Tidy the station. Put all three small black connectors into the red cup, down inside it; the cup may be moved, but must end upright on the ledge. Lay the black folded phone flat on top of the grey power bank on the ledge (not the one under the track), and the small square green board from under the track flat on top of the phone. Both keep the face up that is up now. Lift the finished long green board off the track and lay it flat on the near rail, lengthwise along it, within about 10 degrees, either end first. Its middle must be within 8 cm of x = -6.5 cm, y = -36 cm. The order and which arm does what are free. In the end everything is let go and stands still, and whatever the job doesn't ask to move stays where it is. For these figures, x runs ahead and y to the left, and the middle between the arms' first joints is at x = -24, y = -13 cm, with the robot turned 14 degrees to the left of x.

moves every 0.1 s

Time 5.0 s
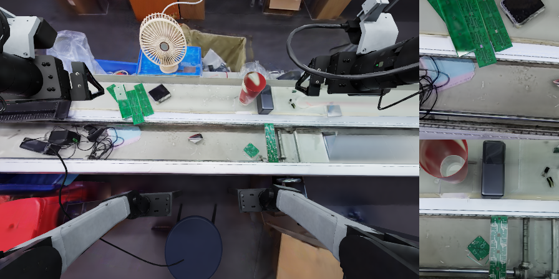C572 R569565306500588548600500501098 L431569300495590544600500510098

R509510507500499500460 L512506503503503499500
R517520513499497500460 L524513507506505498500
R520524516499496500460 L528513509507506498500
R520526520500494499468 L532509513511506497500
R519526523502492499477 L532507517514506497500
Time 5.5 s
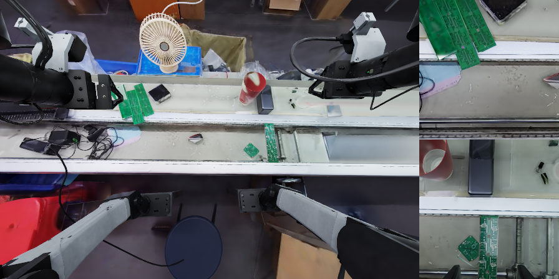C572 R576573309500590544600500501032 L440576300501589546600498502098

R521528524502492499492 L537510518514506496500
R516520520502493500500 L527504517513504496500
R516521521503492500500 L527503519513504496500
R516523521503492500500 L529504519514504496500
R520530522502492500500 L537509519514507496500
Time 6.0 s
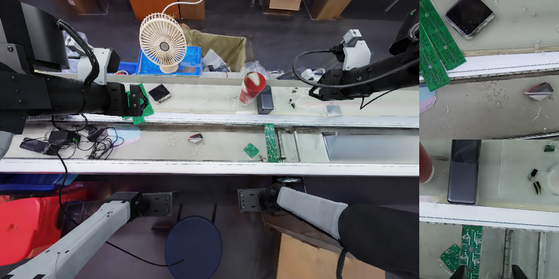C572 R584584316498590543600500506029 L452583303509584554599494491098

R515524518501493500500 L528503516513504496500
R515524518502493500500 L527501519514503496500
R516524519502492500500 L529502520515504496500
R519530520502492500500 L536506519515506495500
R515526517501494500500 L528502517513504496500
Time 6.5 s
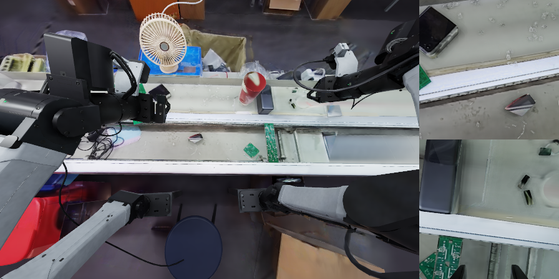C572 R592595322496591542599499512029 L465591306518578559598492481098

R514527516501493500500 L528499519514503495500
R515526518502493500500 L531499520516504495500
R519532519501493500500 L537504520516506495500
R514528515501494501500 L529500517514504495500
R513528514501494501500 L529498520514504495500
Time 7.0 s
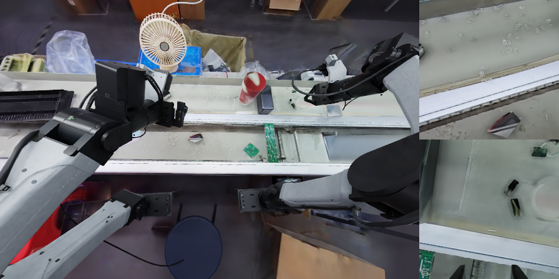C572 R599607328494591540599499517029 L476596309526571566596491472098

R514528515502493501500 L532500522515504495500
R517534518501493501500 L539507521514506495500
R513528514500494501500 L531504517512504495500
R512524514501494501500 L531500519514504494500
R513518516503494500500 L534499520516505493500
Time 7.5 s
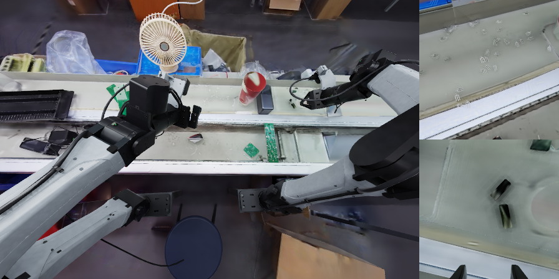C572 R605620331491592538598500522029 L488602313534563570593491464098

R516520518503494500500 L541504520516507493500
R512516514503496500500 L532501516513505494500
R505508510502497501500 L532497517514505494500
R501498507503497501500 L535494519516505493500
R499496505503498501500 L542501519516507493500
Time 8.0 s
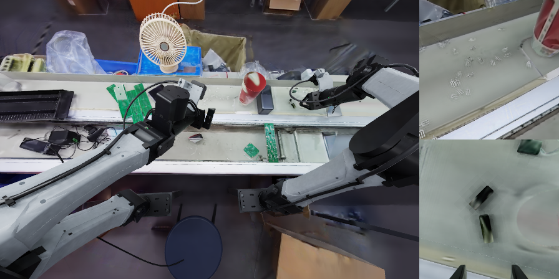C572 R609625334491592538597499525029 L501609317543554572589491455098

R499497505502498501500 L532501514513505495500
R499497504 L532498514514506494500
R499498503 L535495516516506493500
L543501517517508493500
R498502499 L533499512513506495500
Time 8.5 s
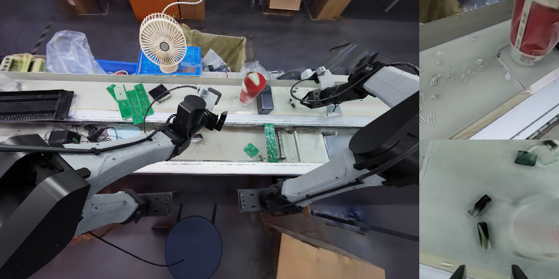C572 R609624336490591540597498526029 L513618320550547572584492447098

R498503498 L534494513515506494500
R499501498 L536487516517507492500
R499501498 L539491517517507492500
R499501498 L536492515515507493500
L532485513514506493500
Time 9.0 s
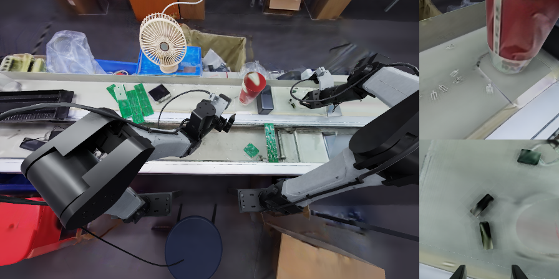C572 R609624336490591540596499526029 L523624324556539573580495441098

L529482512514506493500
L526483509512505493500
L523487507510505494500
L520489505508505495500
L519489505508505496500
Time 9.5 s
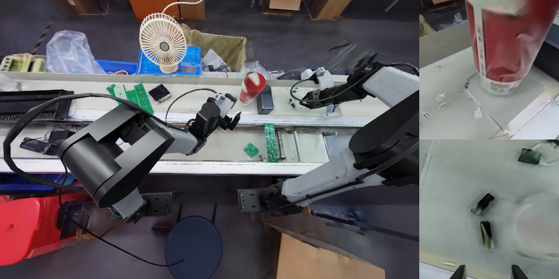C572 R608624336490591540596499526028 L529624327560531574578497438098

L518490504508505496500
L519492503507505496500
L518492502506504496500
L515491502506504497500
L512489501506503497500
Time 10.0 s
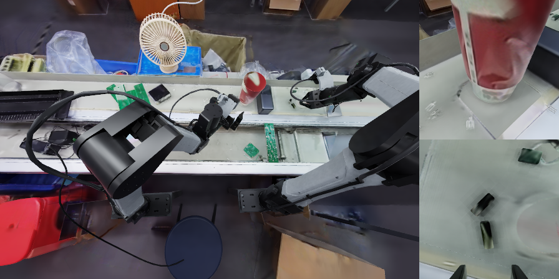C572 R608624336490591540596499526028 L532625327562529573577498436098

L510489502505503497500
L510490501504503497500
L509491501504503497500
L508492500504502498500
L505495500503502499500
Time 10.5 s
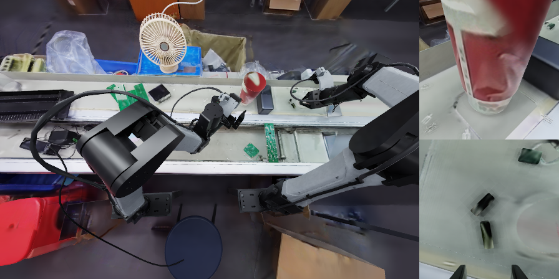C572 R608624336490591540596499526028 L534623328564525573576499435098

L503497500
hold
hold
hold
L499502500
L499502500
L499502500
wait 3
R500506502497496499504 L506503508504500495500
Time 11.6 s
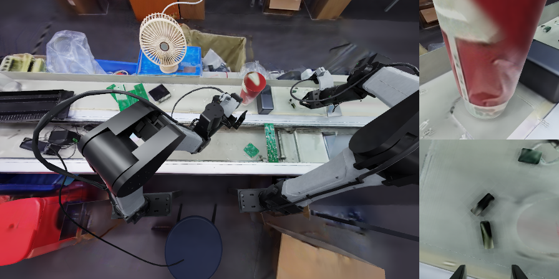C572 R608624335490591540596499526029 L535622328565523573575499434098

R499513504495491498500 L514506515509500491500
R499521508493489497500 L522507523512500488500
R498523510494489497500 L524501525513500487500
R496517509495490497500 L520488521512500488500
R497511508498493497500 L518482518509500490500
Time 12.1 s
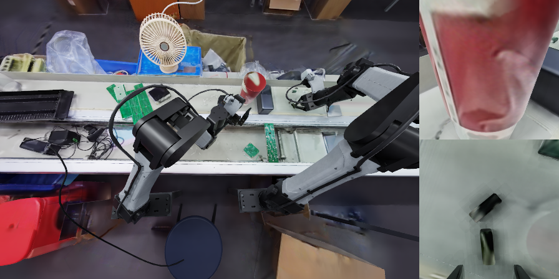C572 R608633337487594531594501535031 L542629336566509574575499434098

R499507508500495497500 L514484514506500494500
R500505508501497498500 L513492513503500496500
R499507508 L511500510
R499507509 L508505508
R499505509 L506507505
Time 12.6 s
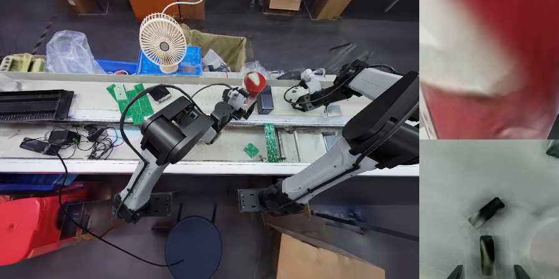C572 R608635338487594530593501537031 L547625341567501575575499433098

R498506508 L506507505
R498506508 L506508505497500501500
R498507508 L507509506497500502500
R498509507 L506510505497500502500
R498508506 L504510503497500502500
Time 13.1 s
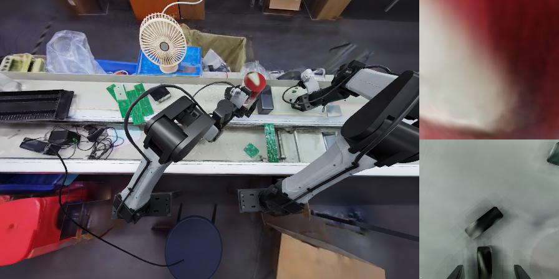C572 R608637339487594531593500538031 L549625344567500575575499433098

R498506505 L502510501497500502500
R498504504 L501509500497500502500
R498503503 L501508500497500501500
R499503503 L501506500
R499502502 L501504500
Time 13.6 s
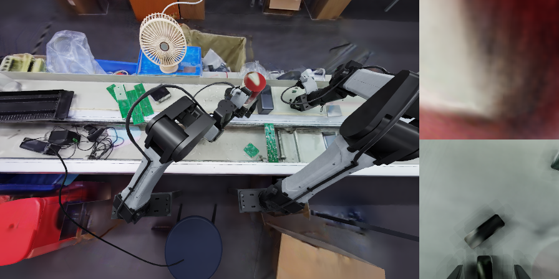C572 R607638340487594531592500538031 L549627344567503575575499433098

L501502500
hold
hold
hold
L500499499500500500488
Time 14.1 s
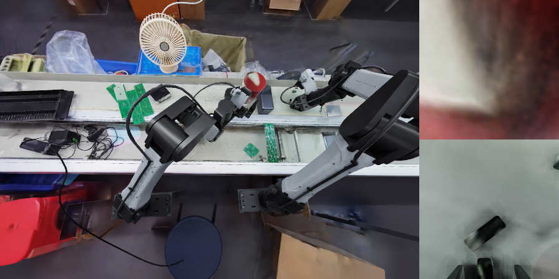C572 R607638340488594531592500539031 L550627344567503575575498433096

L500499499500500500488
R501499500500500500491 L500499500500500500482
R501498500500500500491 L500500500500500500488
R501499500500500500485 L500499500500500500479
R500499500500500500490 L500499500500500500485
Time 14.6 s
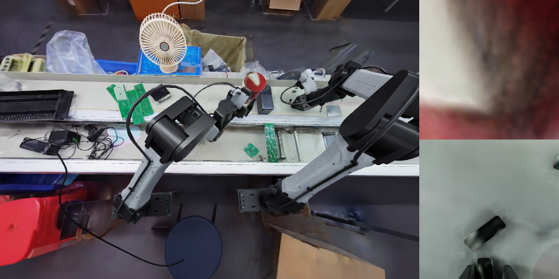C572 R607638340488594531592500539017 L550627344567503574575498433073

R501499500500500500481 L500499500500500500488
R501498500500500500485 L500500500500500500489
R500499500500500500492 L499489500502499502489
R500499500500500500492 L499479500503499503490
R500487497500500501492 L499478499507498509490
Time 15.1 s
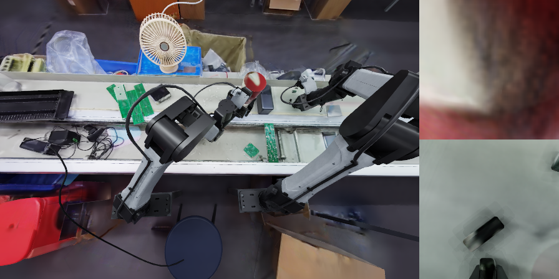C572 R607638340488594531592499539008 L550627344567505574575499433073

R501473495500499501492 L499477499512497515490
R491463491503496504492 L498477498515497516490
R481457488506492506492 L497479498516496517490
R473454485508490509492 L496481499515496515490
R466456483509488510492 L496481499515496515490
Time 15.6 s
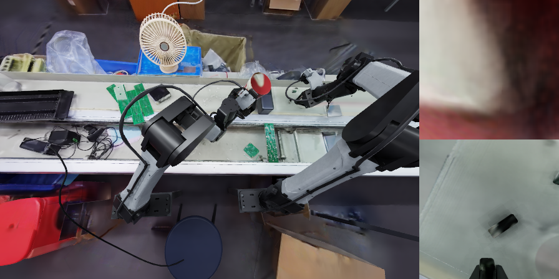C572 R603627339482592534590501545008 L551626343564507576573522436073

R461462481509488512492 L496479499515496514490
R458467480508488512492 L496477499515496514490
R457467481509488513492 L496476499515496514490
R456466482510487513492 L495476498515496514490
R455466484510487513492 L495477498515496513490
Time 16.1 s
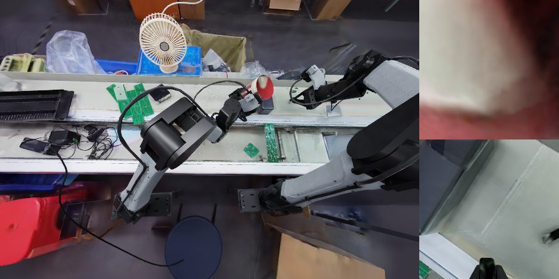C572 R591617333467586538583507556008 L550625342561508579569544442073

R453466484510486513492 L495478497515496513490
R453467484510487512492 L495478498515497513490
R457469483509488512492 L495477498514497512490
R465474485507490510492 L496476499512497509490
R470477487507492509492 L496476498512497508490
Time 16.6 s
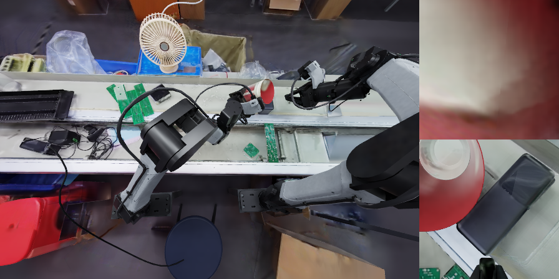C572 R580608329454579540574510566008 L550625342559508580562560449073

R473481488506493509492 L496477498511497507490
R474482488505493508492 L496478498511497507490
R477482490505494507492 L496477499510497505490
R479484490504495506492 L496476499509498504490
R481486490504496506492 L496476499509498503490
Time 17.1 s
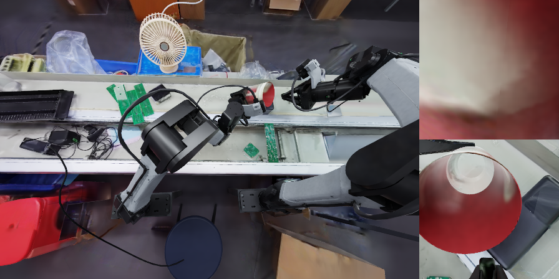C572 R574604327447574540569511571008 L550625341557508582555570455073

R483487490504496505492 L496476499508498502490
R486489492503497505492 L496475497512497506490
R488490493503497504492 L497474495516497510490
R489491493502498504492 L496473494518496514490
R490492494502498503492 L496472495520496515490
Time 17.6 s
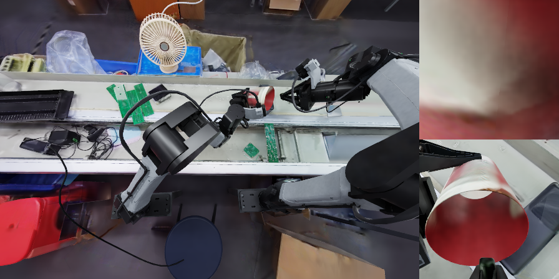C572 R572603327445573540568512572008 L550626340555508583544582463073

R491492494502498503492 L495473497516497510490
R491492494502498503492 L495472500512497504490
R492493494502499503492 L495473501509498500490
R495495496 L495474501507498498490
R497498498 L496475500506498497490
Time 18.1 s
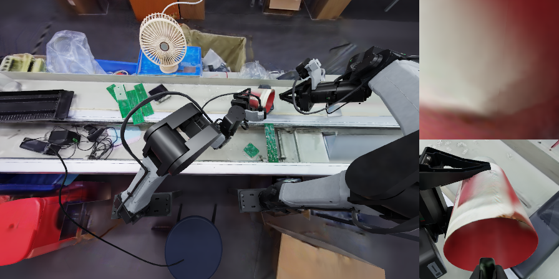C572 R570601325442571541567512574008 L549625339554506584536588470073

L496475500505498496490
L497477500505499496490
L498482500503499497490
L499492500
hold
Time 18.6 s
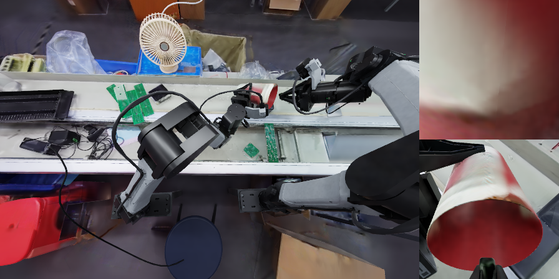C572 R569601325442570541567512574008 L549617340552500585540588476073

L500505500
L500505500
L500505500
L500505499
L500505500
L500505500
L501504500
L501504500
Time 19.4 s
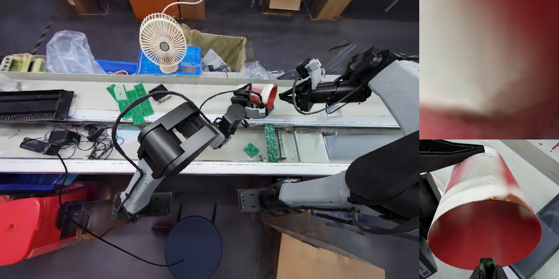C572 R569601325442570541567512574008 L549618339552500585540588475073

L501503500
L501502500
hold
hold
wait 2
R497506503503496498492
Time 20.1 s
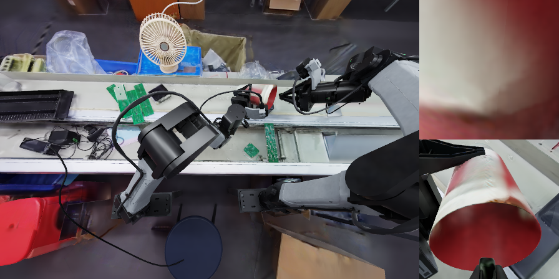C572 R569601325442570541566512574008 L549618339552501585539588475073

R492511505507493496492
R486518509509490495492
R484521512511490495492
R488515513510492495492
R491512515508496496492
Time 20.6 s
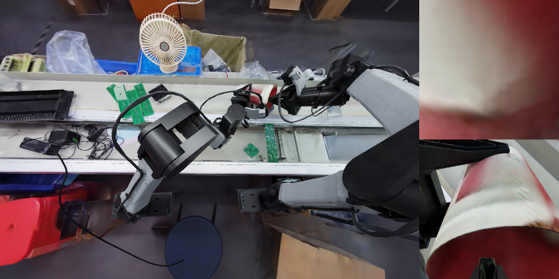C572 R563608326440570539558505581008 L549618339552501585539588475073

R493510515506498497492
R494511513504499499492
R495512511
R497511510
R497511509
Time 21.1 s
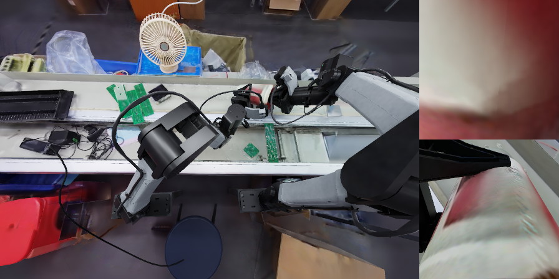C572 R560611329440568541556500583008 L549618339552501585539588475073

R497511508
R497511507
R497511507
R499509506
R501508504
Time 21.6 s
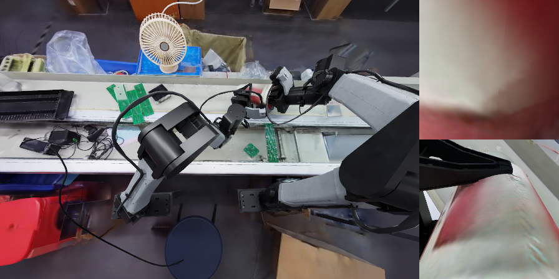C572 R557613331439568542556499583008 L549618339552501585539588475073

R502507503
R502506502
R502506502
R502506502
R502505502
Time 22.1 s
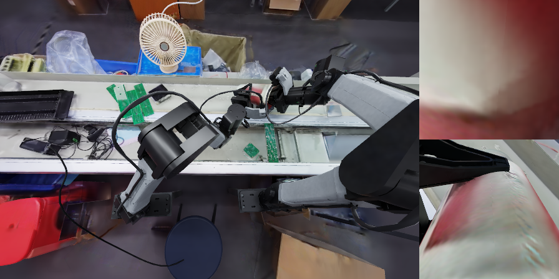C572 R558614332440568542557500582008 L549618339552501585540588475073

R502504501
hold
hold
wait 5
R500499500500500500514
R500499500500500500512
